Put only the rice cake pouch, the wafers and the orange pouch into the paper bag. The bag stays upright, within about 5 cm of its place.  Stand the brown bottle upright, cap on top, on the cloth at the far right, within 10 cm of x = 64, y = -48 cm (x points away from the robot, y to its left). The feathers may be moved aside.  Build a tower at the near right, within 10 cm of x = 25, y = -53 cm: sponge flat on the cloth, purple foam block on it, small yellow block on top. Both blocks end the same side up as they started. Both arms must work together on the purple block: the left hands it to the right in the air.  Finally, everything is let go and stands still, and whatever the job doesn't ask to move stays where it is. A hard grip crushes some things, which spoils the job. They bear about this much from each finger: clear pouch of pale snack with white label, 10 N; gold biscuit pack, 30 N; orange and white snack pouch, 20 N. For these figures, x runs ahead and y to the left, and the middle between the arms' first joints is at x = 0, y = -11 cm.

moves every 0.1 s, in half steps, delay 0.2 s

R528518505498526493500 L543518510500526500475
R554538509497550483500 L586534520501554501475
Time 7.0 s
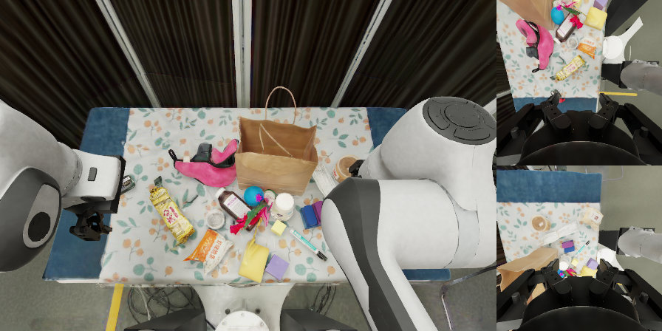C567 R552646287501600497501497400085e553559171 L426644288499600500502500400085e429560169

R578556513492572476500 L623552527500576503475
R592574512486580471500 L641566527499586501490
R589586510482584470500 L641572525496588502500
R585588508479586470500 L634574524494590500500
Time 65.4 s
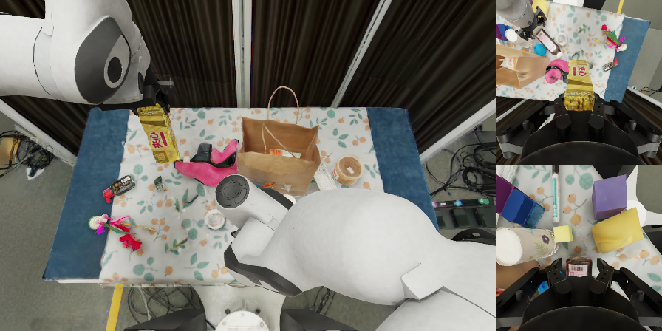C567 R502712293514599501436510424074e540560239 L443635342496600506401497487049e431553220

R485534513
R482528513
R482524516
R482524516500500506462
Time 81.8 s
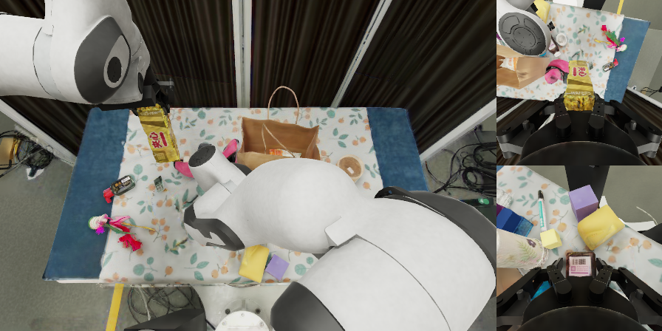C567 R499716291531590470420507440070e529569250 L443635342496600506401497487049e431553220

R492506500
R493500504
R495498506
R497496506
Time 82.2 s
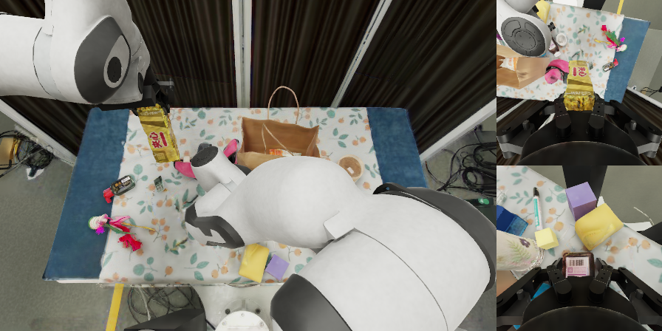C567 R498718290529590468420505440070e530570251 L443635342496600506401497487049e431553220

R499498504
hold
hold
hold
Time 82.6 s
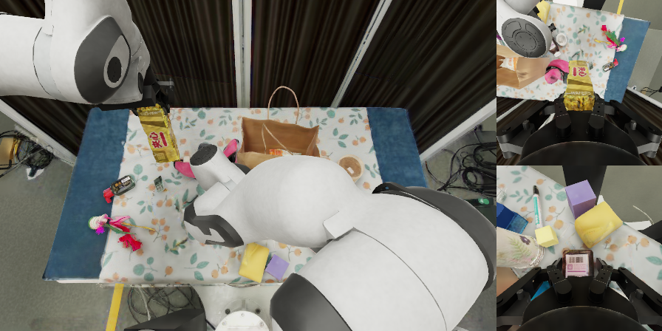C567 R497718291528591469420504440070e529570252 L443635342496600506401497487049e431553220

R504498498
R504498498
R503498500
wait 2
R500498500500500500466
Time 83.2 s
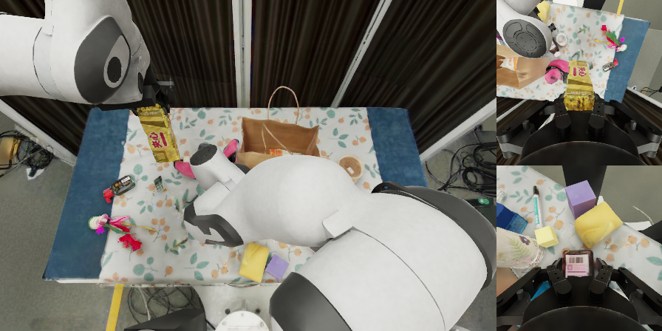C567 R497718291529590468420504440070e529570252 L443635342496600506401497487049e431553220

R501498499500500500466
R501500499500500500468
R501500499500500500479
R501500499500500500479
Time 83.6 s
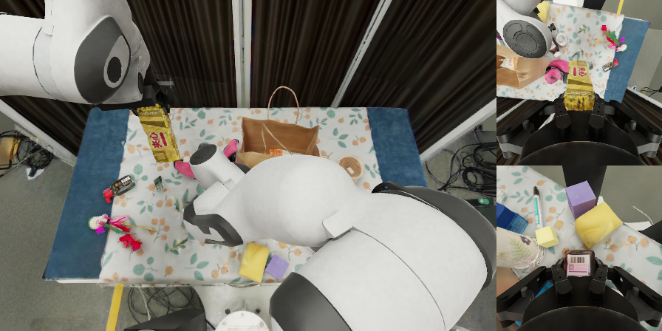C567 R497718291529590468420504440058e529570252 L443635342496600506401497487049e431553220

R501500499500500500479
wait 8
R501492499
R501484499
R501466499
R504448498
R511424494501498501490
R517404491504496504490
R525390485506496505490
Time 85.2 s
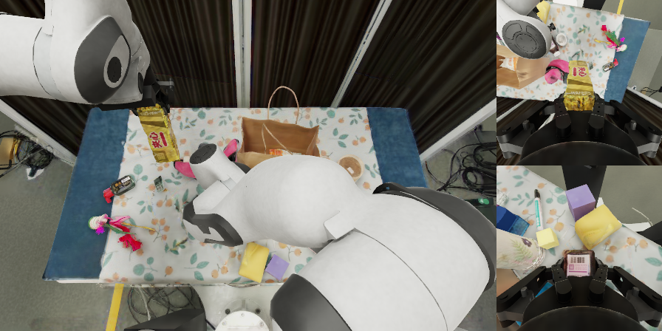C567 R498716290530590467420505441058e530569251 L443635342496600506401497487049e431553220

R533382473507496507490
R552362464509494508490
R569344458512492508490
R585330459512490508490
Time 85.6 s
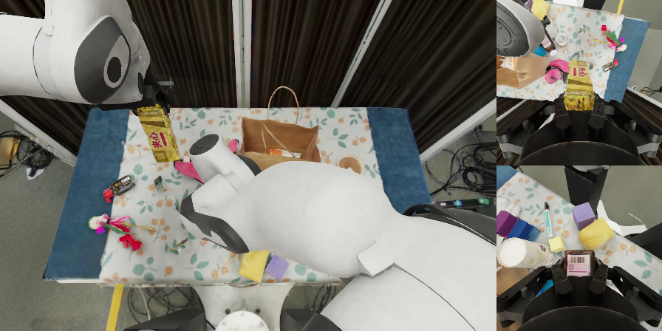C567 R500704290528590468420504440058e534563242 L443635342496600506401497487049e431553220

R595324463513488509490
R602328472515486511490
R608338483516486512490
R613350499515484514490
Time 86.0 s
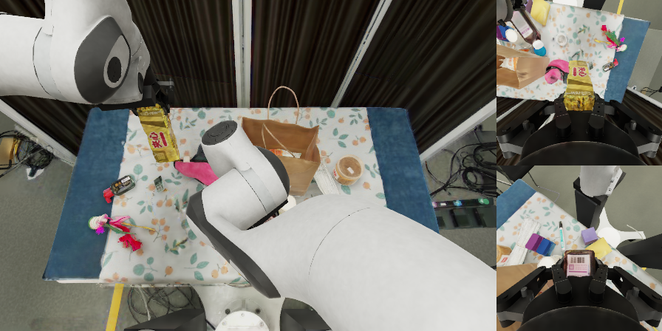C567 R510681287527592472423503436058e544554221 L443635342496600506401497487049e431553220

R616362510515482514490
R623378530515478514490
R629390546515474511490
R637410573513472507490 L535480500504504501500
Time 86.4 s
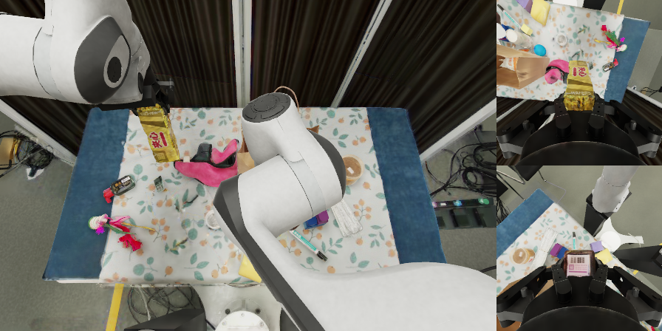C567 R526659289522595478428500430058e553552200 L443635342496600506401497487049e431553220

R638422593512470505490 L572460502507506501500
R636442615510470504490 L606442503511510502500
R633460630510470504490 L623432505514510502500
R623490647509472503490 L629430502516510504500
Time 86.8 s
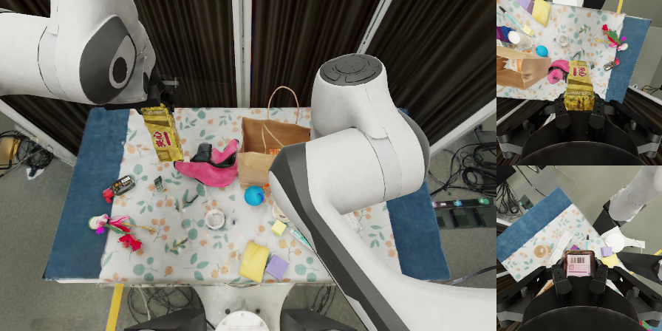C567 R545646298516598486438499421058e557553194 L448633341496600507401497490049e432553219

R613512657506472500490 L625434504517508505500
R604538665503474497490 L620442506519508506500
R598552668501476496490 L619448507520508505500
R589570665500478497490 L621454511523510505500
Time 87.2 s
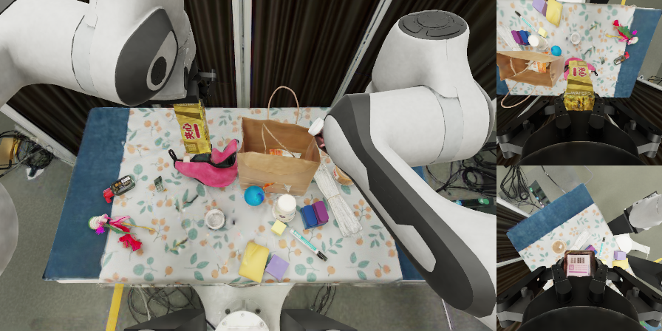C567 R562644315512599492449499414058e558552204 L468623340497599515400498496049e434552216

R581580663501482499490 L625456515524510503500
R566588655503486506490 L627464522524510503500
R555592649505488510490 L628470527523510502500
R539588634509490519490 L617488533520508499500
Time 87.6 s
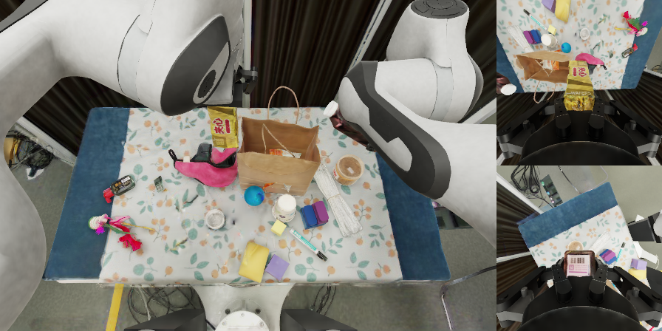C567 R576655336512599493459499409058e556555226 L487616338497597525400496503049e436552215

R527582624515494528490 L610506540517506499500
R514574608521496542490 L578516542511504500500
R503566596527498553490 L551516542507500498500
R496560584530498561490 L528510540
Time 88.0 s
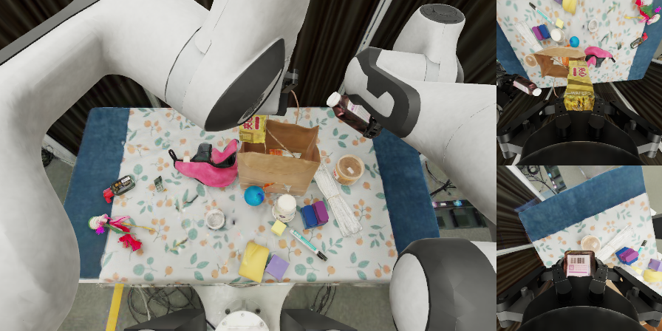C567 R581670353500600497462497407058e556562246 L502612337498594533400495508049e438553215

R494558577532500563490 L518504539
R498562569532500565490 L517500535506498500500
R500566565532500565490 L515500533506498500500
R501572558531500567490 L515504528
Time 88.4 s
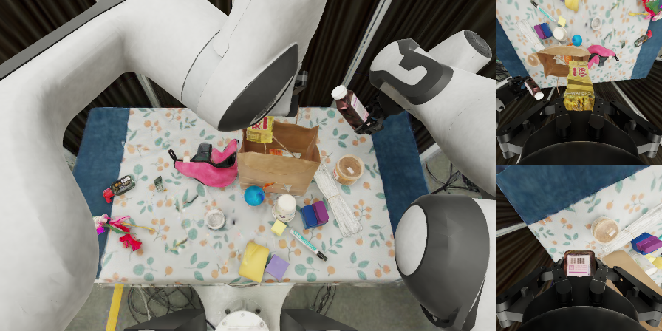C567 R580682362466594510463497407058e564570256 L505614339498594534400495508049e439553218

R501574555529500568490 L515506519
R500576552528500567490 L509504511
R500576550529498565490 L503502503
R500578544528498558490 L499496499
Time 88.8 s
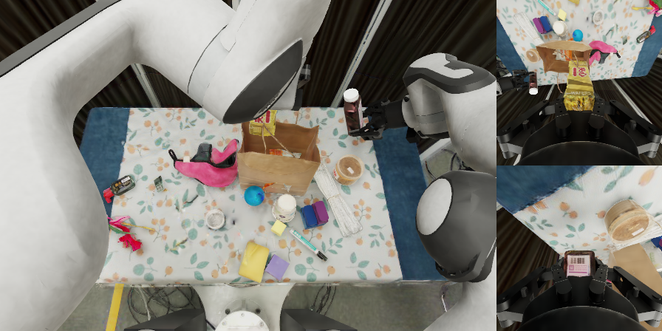C567 R580694367436573524463498407058e576580263 L507614342498594535400495508049e440554221

R500580541524500550490 L496494496
R500554535518500533490 L496496493
R497524533511500518490 L496498493
R495496528506498508490 L496498493
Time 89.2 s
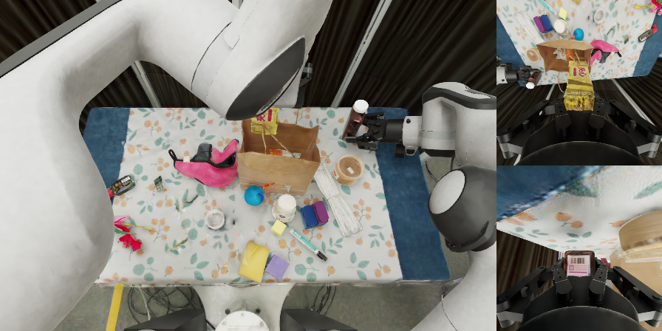C567 R580707369418549531463498407058e589597269 L508615343498594535400495508049e440554222

R494478527506498503490 L496498493
R494474521 L496498493
R495480514 L496498493
R496488507 L496498493
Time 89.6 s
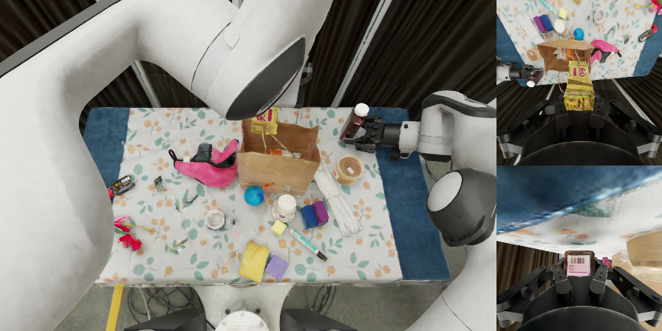C567 R580711372416543533463499407058e593604271 L508614343498594535400495508049e440554222

R497494503 L496498493
L494500495
L494502495
L494504495
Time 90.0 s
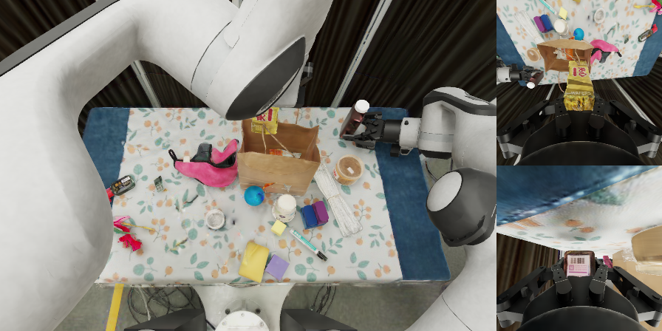C567 R580709373416543533464500407058e593604271 L508614343498593536400495508049e440554222

L496502496
hold
hold
hold
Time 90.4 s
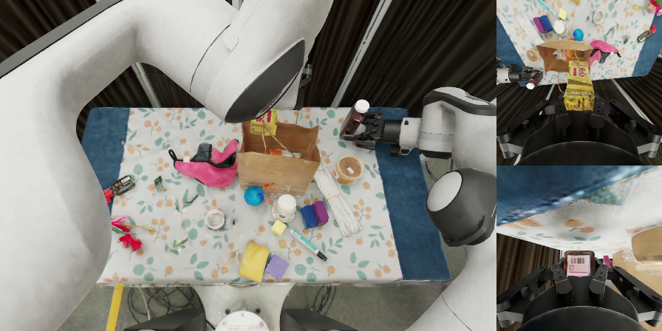C567 R580709373416543533464500407058e593604271 L507614342498593536400495508049e440554221

hold
R499510499 L498518496497500500500
R499522499499498499490 L501534490494500500500
R500530497 L501562490493500502500
R501540499497496497490 L504582493
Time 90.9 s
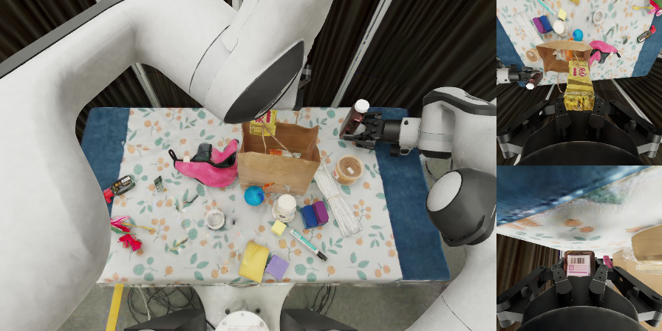C567 R580709373416543533463499407058e593604271 L507615342497594535400494508049e440554221

R501542499 L510596498497500500500
R504540501 L514604505500500500500
R506538503 L517608511500500500500
R509536503 L522610512500500500500
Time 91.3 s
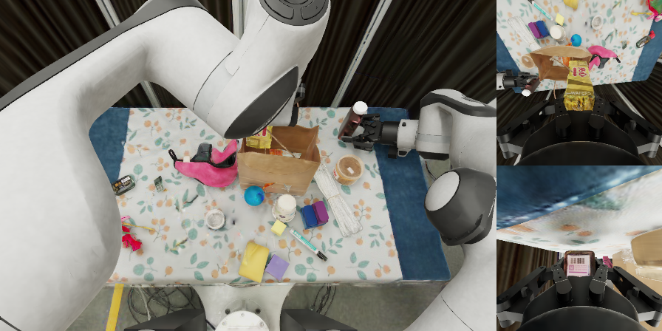C567 R579711373415542532464498407058e593605272 L505625340495595532401492507049e440554221

R509530503 L526610513499500501500
R509526503 L526608513
R509522503 L529608513496500499500
R509522503 L529608513496500499500
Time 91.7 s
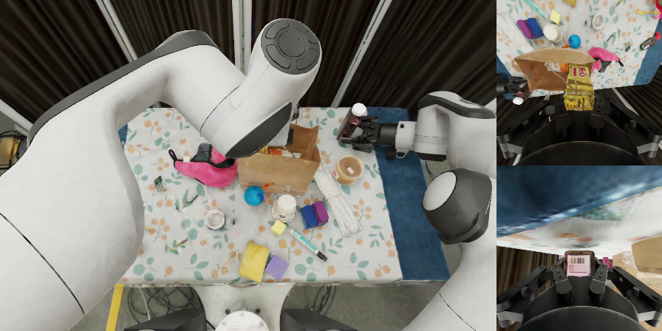C567 R579713373415542532464497407058e593607272 L504641339492595532401490506049e441555225

R507520501 L526608513494500500500
R506518500 L527608515494500500500
R503512497 L528608517492500500500
R503506497 L526608519490500499500
